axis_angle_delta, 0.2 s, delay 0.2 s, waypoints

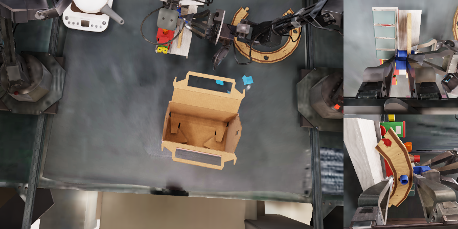R 194 -5 112, 14 99 -2, 0 3 100, 34. L 197 22 158, 1 -2 -100, -15 -99 2, 17. Camera -259 20 928, 20 0 -98, 6 -100 1

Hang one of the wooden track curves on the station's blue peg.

right rotation: -0.11 0.87 -0.48 0.3; gripper: 4.7
left position: -0.1 -0.1 0.1; rotation: -0.98 -0.06 0.21 0.2; gripper: 0.0
